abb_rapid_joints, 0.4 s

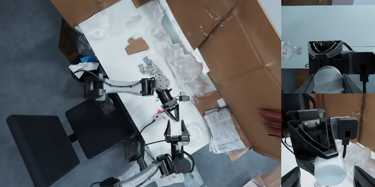R joints -8 62 39 21 -70 1, 297 -114 304, 48 88 -1, 88 -48 -3, 62. L joints -27 94 66 27 67 -90, 308 -97 309, -7 -100 -1, 2 -1 100, 33. Camera 164 -9 1060, 8 13 -99, 87 -49 0
T_ROB_R: MoveAbsJ [-8.3,62.3,39.3,21.4,-69.9,0.6], vmax, fine, tool0;
T_ROB_R: g_MoveTo 62.3;
T_ROB_L: MoveAbsJ [-26.7,94.3,65.6,27.2,67.2,-89.7], vmax, fine, tool0;
T_ROB_L: g_MoveTo 32.7;

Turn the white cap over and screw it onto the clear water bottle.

T_ROB_R: MoveAbsJ [-8.2,61.9,39.7,21.7,-68.9,0.5], vmax, fine, tool0;
T_ROB_R: g_MoveTo 61.3;
T_ROB_L: g_MoveTo 19.7;
